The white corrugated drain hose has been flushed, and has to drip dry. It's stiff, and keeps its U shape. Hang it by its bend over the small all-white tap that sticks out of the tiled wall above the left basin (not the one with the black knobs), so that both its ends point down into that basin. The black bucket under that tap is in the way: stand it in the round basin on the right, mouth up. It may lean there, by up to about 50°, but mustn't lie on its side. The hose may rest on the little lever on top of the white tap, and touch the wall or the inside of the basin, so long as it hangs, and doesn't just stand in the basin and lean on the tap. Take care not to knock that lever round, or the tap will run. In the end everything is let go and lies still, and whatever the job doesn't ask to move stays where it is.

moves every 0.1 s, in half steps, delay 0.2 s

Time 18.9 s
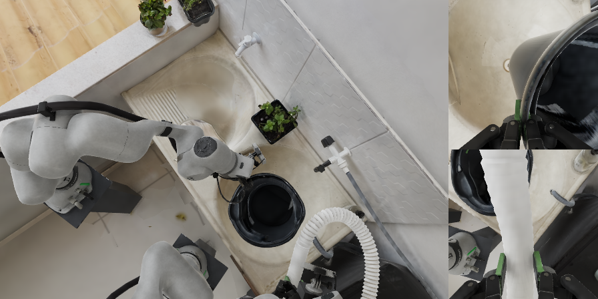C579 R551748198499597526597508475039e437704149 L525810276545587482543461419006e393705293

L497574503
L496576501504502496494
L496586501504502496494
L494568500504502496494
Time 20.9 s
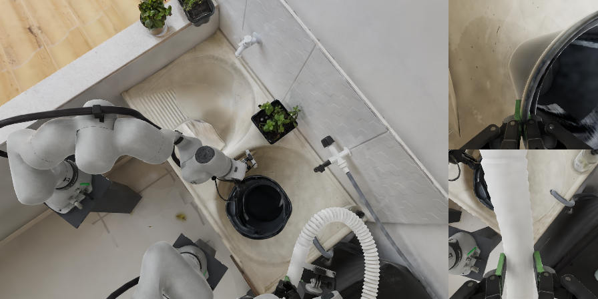C579 R551748198499597526597507475039e437704149 L522853280546587483544461419006e409726298

L506502492
L506500492
L506498492
L504498493
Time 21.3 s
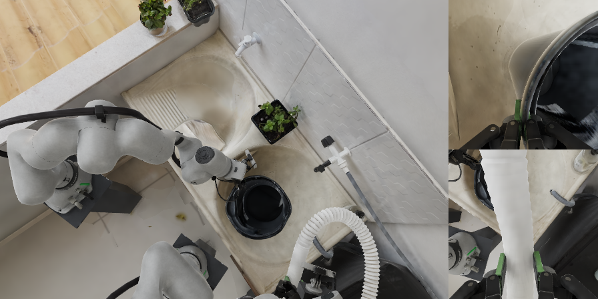C579 R551748198499597526597507475039e437704149 L522854280546587483544461419006e409727298

L504500493
L502500496
hold
hold
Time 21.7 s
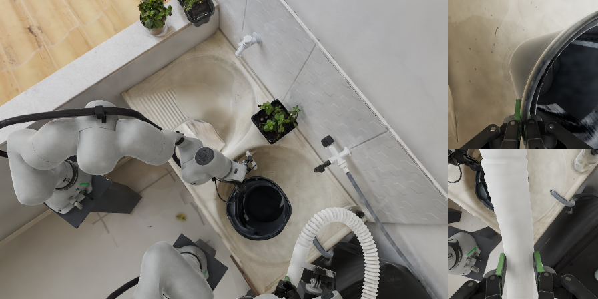C579 R551748198499597526597507475039e437704149 L523854279547587483542462418006e409727298

hold
hold
hold
hold
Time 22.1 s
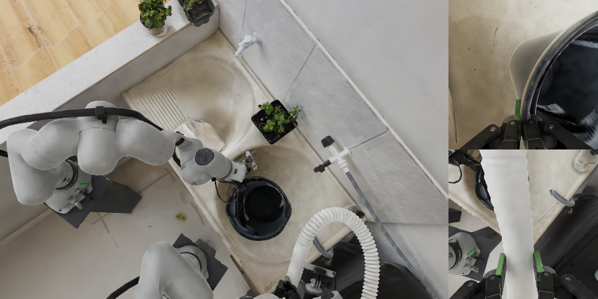C579 R551748198499597526597507475039e437704149 L523854279547587483542462418006e409727298

hold
L500500500500500500540
L500500500500500500540
L500500500501500501540
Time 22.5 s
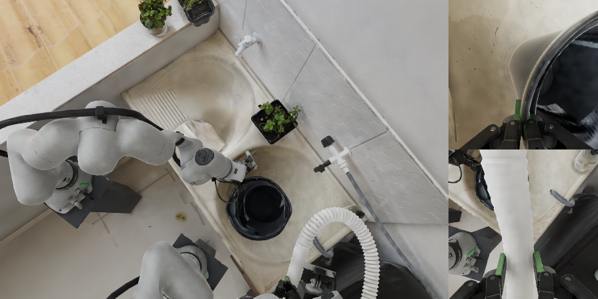C579 R551748198499597526597507475039e437704149 L523854279547587483542461418007e409727298

L494504497500502503540
L492506497500502503539
L490508498501502504530
L490508501501500504521
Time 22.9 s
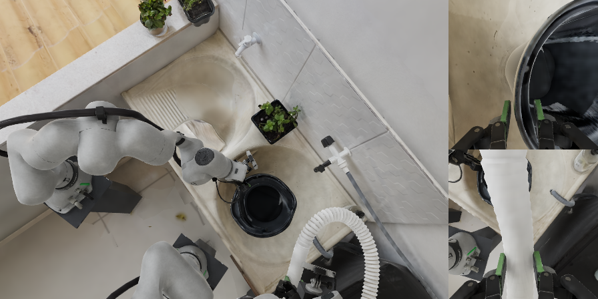C579 R551748198499597526597507475039e437704149 L524853279548586484542461418044e410727298

L490508501501500504511
L492506500
L493504501
L496502501
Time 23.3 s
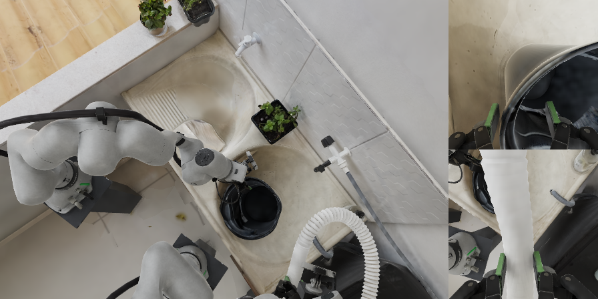C579 R551748198499597526597507475039e437704149 L524853279547587484542462418065e410727297

hold
hold
hold
hold
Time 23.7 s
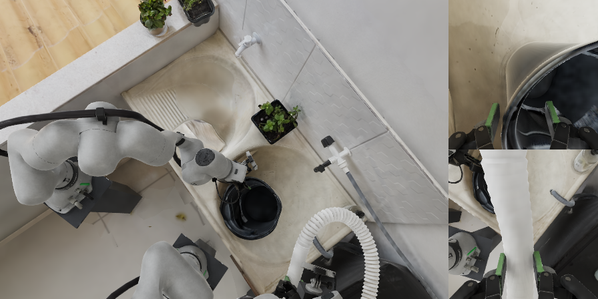C579 R551748198499597526597507475039e437704149 L523854279546587484543462418064e409727297

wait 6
L496468504
L493440510
L485414514
L483426514
L473424515
L467422514
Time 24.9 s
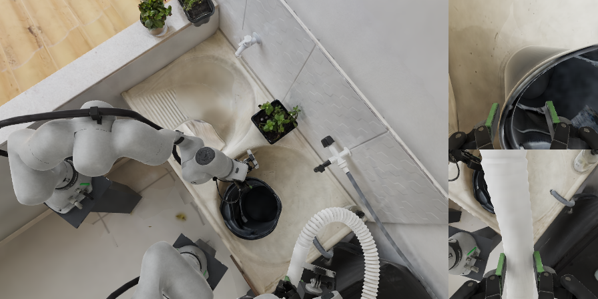C579 R551748198499597526597507475039e437704149 L524847280547587485543463418064e407723297

L463416516
L467436512
L457436516501500504500
L447438519504500504500
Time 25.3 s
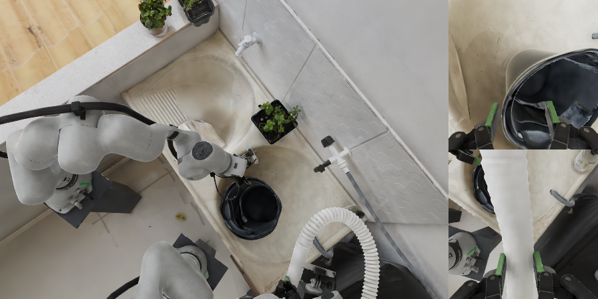C579 R551748198499597526597507475039e437704149 L522835283547587485543463418064e401715297

L437432523504498504500
L447446519
R498504530496502501490 L438448525507498504500
R497508558490506501490 L431450529507498504500
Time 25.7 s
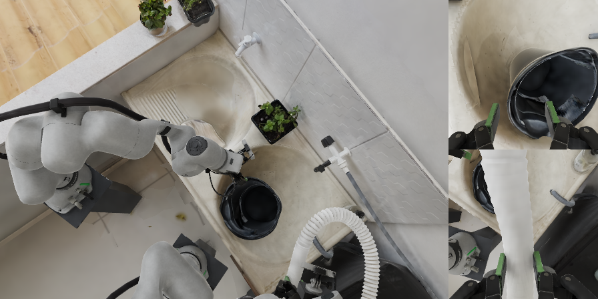C579 R551748198499597526597507475039e437704150 L516825286546588488545465418064e393706296

R494510585484508501490 L424446533510496505500
R496510572486508502490 L435458527507498504500
R497510576486508502490 L434454529510498505500
R496510581486510502490 L430452530510498505500
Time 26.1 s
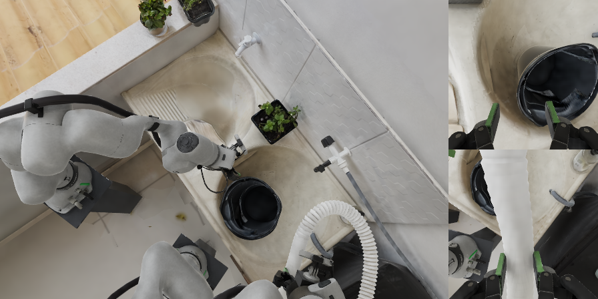C579 R549749207501598520596505471039e438702151 L508817291544589492547469417064e385699293

R494510593486510502490 L422448534511496506500
R495508576490508504490 L437458526510498505500
R493510578489508502490 L435454527510498505500
R490512580487510501490 L431452529513498505500
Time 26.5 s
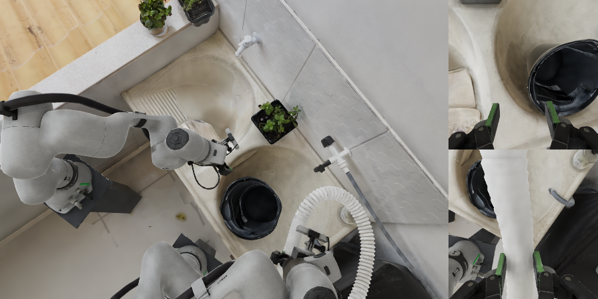C579 R548750216503599513594501467039e439699155 L500811294542591496549473417064e377693291

R484512591486512500490 L425448534513498505500
R488510575490510501490 L440460529511498503500
R486512576490510498490 L437456529511498503500
R485514580490512498490 L434454532513498505500
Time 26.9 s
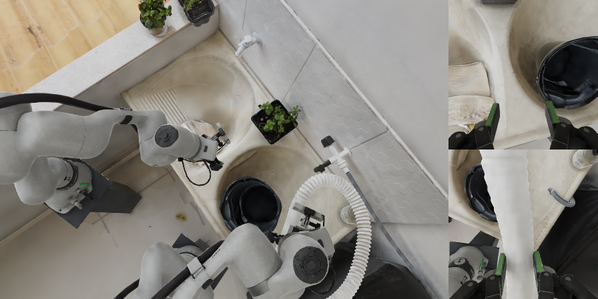C579 R546752228505600505592497462039e442696160 L492804299540592500552478417064e367689287

R478514591487512495490 L425450537514498506500
R481512573490510498490 L441460531513500505500
R480514576492510497490 L438458533513500505500
R479516577490512495490 L434458535513498505500
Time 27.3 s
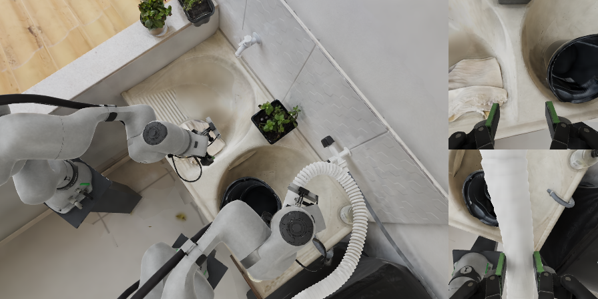C579 R543753240510599497590490457039e444693165 L482797303537593506554483418064e356685283

R476516588490514493490 L426454541514498503500
R479512571492510494490 L441462533513498502500
R478514573492510494490 L437462535513498502500
R478514576492512491490 L432460536513498505500
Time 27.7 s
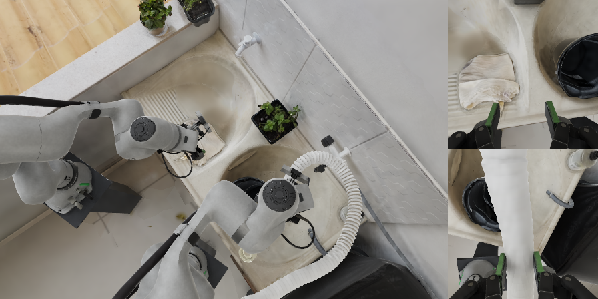C579 R540755249514599492587484453039e445690169 L475791307536593509556487419064e347684280

R474514587491512487490 L425458543513498505500
R481510570492510491490 L442466535511500503500
R482510572492510488490 L439466538513500502500
R482510574493510487490 L434466540514500503500
